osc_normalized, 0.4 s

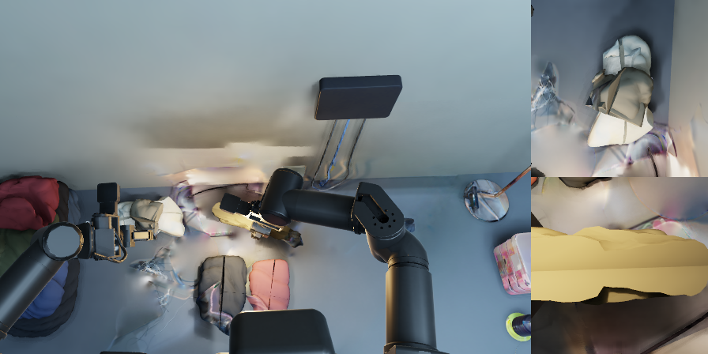R 440 36 80, 15 14 -98, 94 -33 9, 41. L 369 382 200, 26 2 -97, 9 -100 0, 107. Camera 42 19 1328, 41 0 -91, 0 -100 0

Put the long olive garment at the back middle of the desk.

[0.117, 0.088, -0.161, -0.011, -0.026, 0.208, 1.00, 0.000, 0.000, 0.000, 0.000, 0.000, 0.000, -1.00]
